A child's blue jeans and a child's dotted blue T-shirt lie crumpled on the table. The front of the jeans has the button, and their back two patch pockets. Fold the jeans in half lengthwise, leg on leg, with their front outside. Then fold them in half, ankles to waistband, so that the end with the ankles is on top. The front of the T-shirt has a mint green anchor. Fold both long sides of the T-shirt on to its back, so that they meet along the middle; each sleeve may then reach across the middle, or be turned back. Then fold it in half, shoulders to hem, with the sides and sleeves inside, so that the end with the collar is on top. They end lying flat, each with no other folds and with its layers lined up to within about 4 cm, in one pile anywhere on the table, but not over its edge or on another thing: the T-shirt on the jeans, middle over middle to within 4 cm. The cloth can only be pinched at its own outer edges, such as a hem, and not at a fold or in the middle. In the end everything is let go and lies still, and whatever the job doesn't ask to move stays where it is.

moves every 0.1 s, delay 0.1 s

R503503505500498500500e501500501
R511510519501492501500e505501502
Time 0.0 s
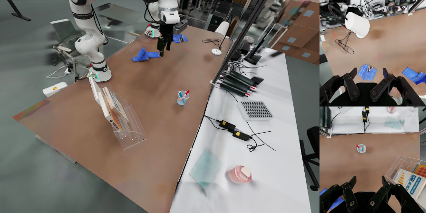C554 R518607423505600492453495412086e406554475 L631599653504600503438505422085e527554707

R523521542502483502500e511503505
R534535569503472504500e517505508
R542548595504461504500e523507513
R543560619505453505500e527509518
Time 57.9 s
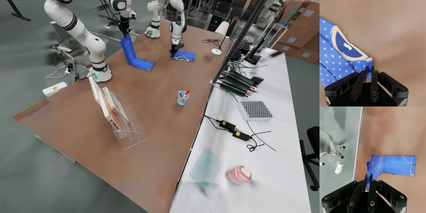C554 R428652562483598508594519472012e368552467 L557711591501600498420500440012e532569677

R536485486501496510490 L471497492502510501490
R537488486501496510490 L471497497502510501490
R538490487502496510490 L469497501502511501490
R537492488502496511490 L469497506502510501490
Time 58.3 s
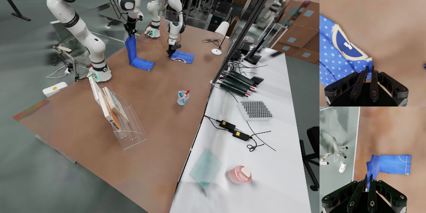C554 R444650557475596509592526472012e376550474 L548711588500600498414499449012e530569676

R537495489503496511490 L469496511502510500490
R536498491503496512490 L470495514502510500490
R534499494504496512490 L471493516501510500490
R534502495505496512490 L472491518500511499490
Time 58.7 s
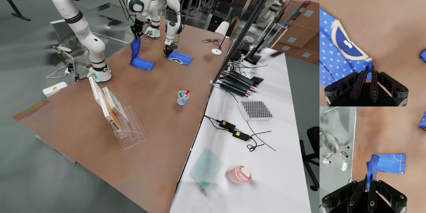C554 R457651552468594509590533471012e385550482 L539713589499600500409499459012e528568676

R534505496505497512490 L473490520500511499490
R533506497506497512490 L474489522500510499490
R533509498506497512490 L474489523500510499490
R533512499507497512490 L475489524499511499490
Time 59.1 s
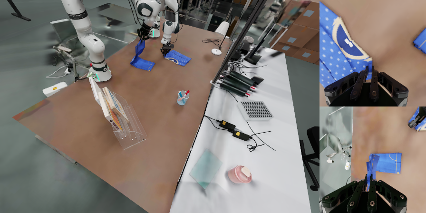C554 R470656547461592511587540471012e396551491 L531713594499600501405499469012e526566677

R531513500507497512490 L476490524499510499490
R530516501507497512490 L477490526499510498490
R530518502507497512490 L478491527500510498490
R529519503508497512490 L480491527500510498490
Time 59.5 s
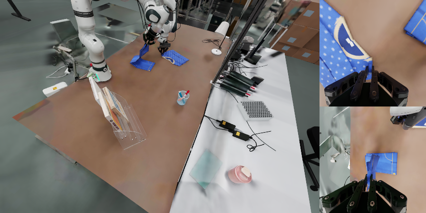C554 R480664544454588512583548471012e409556501 L524713599499600500402499479012e523563680

R528522504508497512490 L481491528500511499490
R527524504508497512490 L482491528499511499490
R525525505508497511490 L483491529499510499490
R523527506509498511490 L485491530499510499490
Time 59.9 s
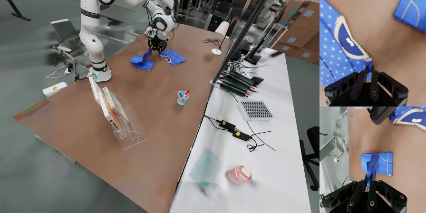C554 R490674541446583513579555472012e422565508 L517713606498600500400499490012e520561683

R521528508509498511490 L486492532500510498490
R519528509510498511490 L488492531500509498490
R517530510509498509490 L488493532499510499490
R515532511509498508490 L488493532499510499490
